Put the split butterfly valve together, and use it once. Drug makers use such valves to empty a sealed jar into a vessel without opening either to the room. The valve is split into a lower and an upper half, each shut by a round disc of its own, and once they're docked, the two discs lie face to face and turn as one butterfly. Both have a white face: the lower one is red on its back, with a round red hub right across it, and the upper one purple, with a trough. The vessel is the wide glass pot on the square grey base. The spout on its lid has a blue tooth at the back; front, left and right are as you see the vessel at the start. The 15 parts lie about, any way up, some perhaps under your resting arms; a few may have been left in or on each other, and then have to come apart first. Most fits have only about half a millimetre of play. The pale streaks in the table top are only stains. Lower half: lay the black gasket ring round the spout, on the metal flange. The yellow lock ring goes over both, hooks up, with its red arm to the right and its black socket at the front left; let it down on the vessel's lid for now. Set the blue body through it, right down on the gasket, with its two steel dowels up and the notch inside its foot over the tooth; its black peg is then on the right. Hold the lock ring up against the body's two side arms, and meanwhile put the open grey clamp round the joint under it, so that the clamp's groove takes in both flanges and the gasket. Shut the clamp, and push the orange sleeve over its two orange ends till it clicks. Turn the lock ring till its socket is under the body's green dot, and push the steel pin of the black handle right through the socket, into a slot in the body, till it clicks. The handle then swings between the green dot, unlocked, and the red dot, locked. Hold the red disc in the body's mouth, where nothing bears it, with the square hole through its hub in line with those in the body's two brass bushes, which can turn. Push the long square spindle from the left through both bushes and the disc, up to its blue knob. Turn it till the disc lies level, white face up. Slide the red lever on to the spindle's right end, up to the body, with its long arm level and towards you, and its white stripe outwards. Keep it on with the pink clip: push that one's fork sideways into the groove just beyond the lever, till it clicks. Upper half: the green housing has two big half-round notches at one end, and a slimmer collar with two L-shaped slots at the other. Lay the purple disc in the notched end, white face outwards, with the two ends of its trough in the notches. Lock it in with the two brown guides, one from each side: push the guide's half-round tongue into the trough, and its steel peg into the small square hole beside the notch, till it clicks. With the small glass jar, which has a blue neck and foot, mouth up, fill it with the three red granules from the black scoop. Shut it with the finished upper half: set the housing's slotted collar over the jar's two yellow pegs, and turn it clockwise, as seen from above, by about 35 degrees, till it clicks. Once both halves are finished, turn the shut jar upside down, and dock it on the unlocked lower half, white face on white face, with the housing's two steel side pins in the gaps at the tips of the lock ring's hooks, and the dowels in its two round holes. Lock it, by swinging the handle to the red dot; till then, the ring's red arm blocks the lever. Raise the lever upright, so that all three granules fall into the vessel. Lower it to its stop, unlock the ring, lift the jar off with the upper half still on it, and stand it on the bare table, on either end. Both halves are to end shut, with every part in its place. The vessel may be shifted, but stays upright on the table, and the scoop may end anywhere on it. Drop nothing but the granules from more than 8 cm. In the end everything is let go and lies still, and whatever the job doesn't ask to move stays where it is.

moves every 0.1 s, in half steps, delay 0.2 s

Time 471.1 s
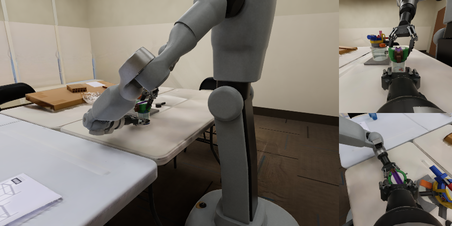C517 R466572511456587476453501588080e538463601 L468587517552526581584501446061e484514406

hold
hold
hold
hold
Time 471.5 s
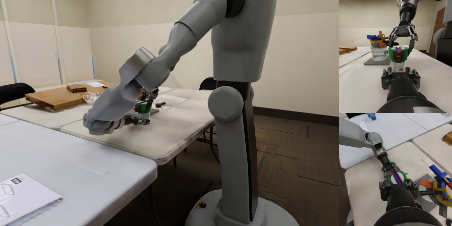C517 R466572511456587476454502589080e538463601 L468587517552526581584501446061e484514406

R500500500500500500520
R500500500500500500520
R500500500500500500518
R500500500500500500506
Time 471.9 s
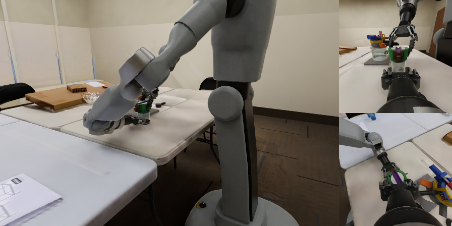C517 R466572511456587476454501589087e538463601 L468587517552526581584501446061e484514406

hold
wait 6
R513476505 L498474502
R524452511 L498450502
R522452512502496502482 L497454506
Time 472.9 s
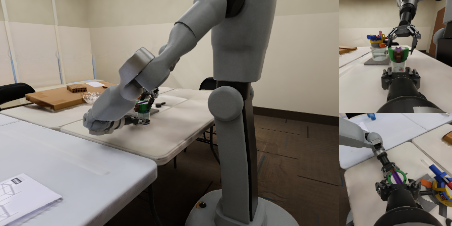C517 R467571512456587476454502589099e538462601 L469587517552526581584500446061e484513406

R517464509503494505482 L497470514
R515474509503496505487 L498484512
R514476511503496505500e511464506 L494486509
R514476511503496507500e509460504 L493490507
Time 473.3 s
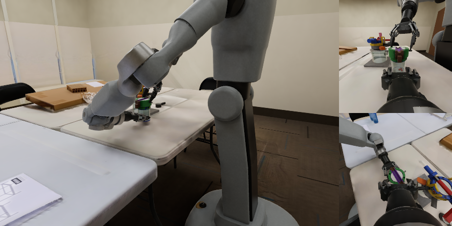C517 R470563513455586476452500588083e542457604 L469583516552527581584499446061e484511403

R515474509503494507500 L493490505
R515476507503496505500 L495490505
R515476507505494507500 L495490505
R515474509504492509500 L495490505
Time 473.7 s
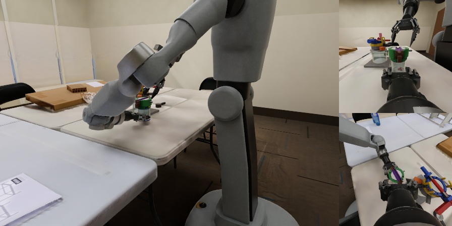C517 R473558515452584476450496586082e545451606 L469582516552527581584500446061e484511403

R515474509504492509500 L495490505
R515474509506492509500e514464503 L495490505
R515474507506492509500e512462500 L495494505
R513476509506492509500 L495494505
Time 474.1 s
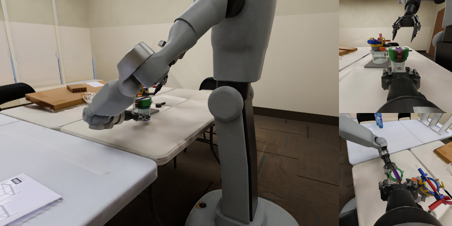C517 R475553517448582476446490584082e548447608 L469582516552526581584500446061e484510403

R513476509504492509500 L495494505
R515476509506492511500 L495494503
R515474507506490513500 L495494503
R517476507506490511500 L497496504
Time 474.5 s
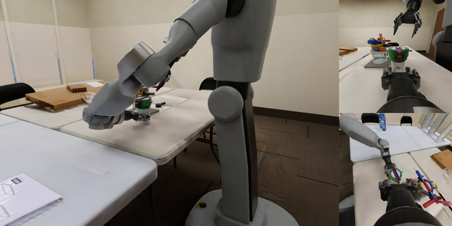C517 R478548518444579476442483580082e551441609 L469582517552526581584500446061e484510403

R515480509504492509500 L497496504
R513478507506490511500 L498496502
R515476509508488514500
R517474509507488516500
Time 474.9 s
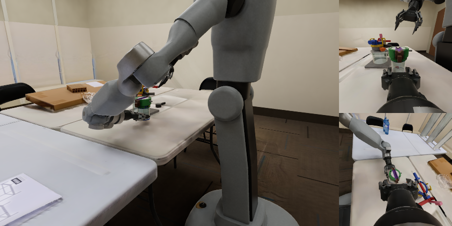C517 R480544520439575475439475575082e556438611 L469581517552526581584500446061e484510403

R515480509506490511500
R515480509508488514500
R513476509509484518500
R517480509509486516500 Le491494502
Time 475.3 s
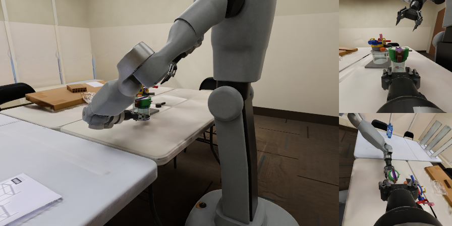C517 R482539522433570474436464568082e561435613 L468581517552526581584500446061e484510403

R516480511510484520500 Le491494502
R514478513513480527500
R512490512508490514500 L504504501
R510494510508488514500
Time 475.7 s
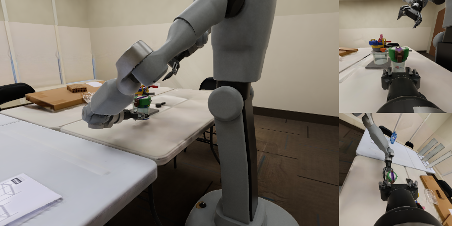C517 R484534523426560469435449556082e567433614 L468581517552526582584500446061e483509403

R506484509511480525500
R509492516515480525500
R507494516515480525500
R504498513513480527500
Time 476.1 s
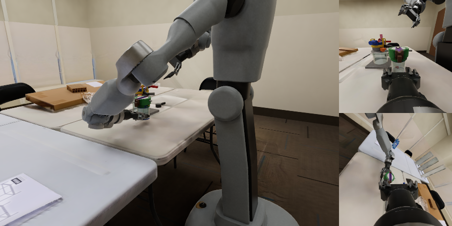C517 R486531525422551464437435543082e571431615 L468581517552526582584500446061e483510403

R501502516513480527500
R501508516513480525500
R499508516515480527500
R497508514512484523500e501518506 L500492502496498509490
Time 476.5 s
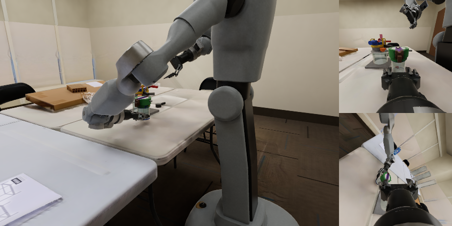C517 R487529526419539455447419526082e572431616 L468581517552526581584500446061e483509402

R498510512509488514500e501518506 L502484502493496517490
R496506509508490514500 L507476503495496517490
R497504507506492513500 L513480507495498513490
R499508506506492511500 L513482507495498513490
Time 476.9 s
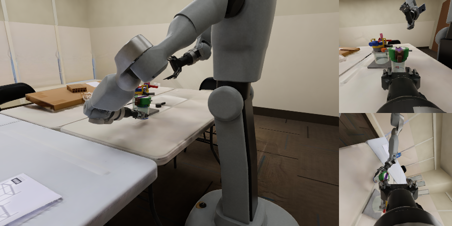C517 R486530528420530448458410513082e572434617 L467580517547533582586506449061e483505398

R499506504506492509500 L507482503497498514490
R497506504504492509500 L509482504498498512490
R497504504504494509500 L505486505496498511490
R499506506505494507500 L506486503498498510490
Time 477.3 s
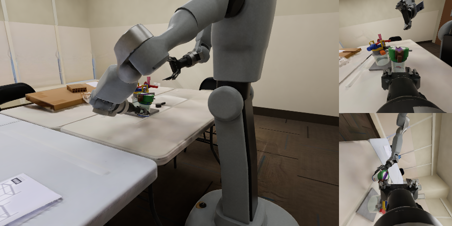C517 R486531529421526444465407507082e571435617 L468577518541540582586513450061e484500393

R500504502503494507500 L506486503498498510490
R498502502503496507500 L504490501497498507490
R500504502503496507500 L504488503499500506490
R500504502503494507500 L504490503500500508490
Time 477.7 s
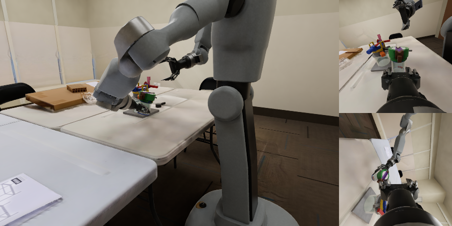C517 R486531529422523442470405503082e569436617 L468575518537545581586518451061e484496389

R499506504505494507500 L502490502500498510490
R497504504505494507500 L504488503498498510490
R498504502505494507500 L504488503498498510490
R500502502505494507500 L504486503498498510490
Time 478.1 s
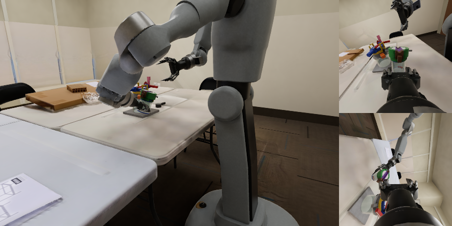C517 R486531530424520439474403500082e568437617 L468574519533548581585523452061e485494387

R500504502503494507500 L504488503498498510490
R499504504503496507500 L504488503500500508490
R500504502 L504494503
hold
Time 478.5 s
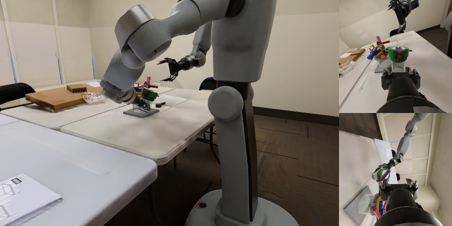C517 R485532530425518436479402496082e567438616 L469572519528551581584528453061e485491385

hold
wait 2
R500502502506492511500 L502486502499498514490
R497502504510484520500 L503476505499496528490
R496508509509488516500 L511474506499498524490
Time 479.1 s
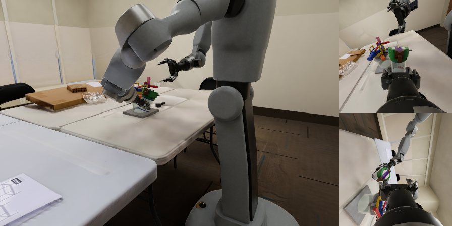C517 R486532530426517435482402495082e567438616 L468571519526552581583531453061e486490384

R496506509509486516500 L515474509502500523490
R498506508512482523500 L509472508502500531490
R494506511509488516500 L509476506502500523490
R496506509509488516500 L513474507504502521490
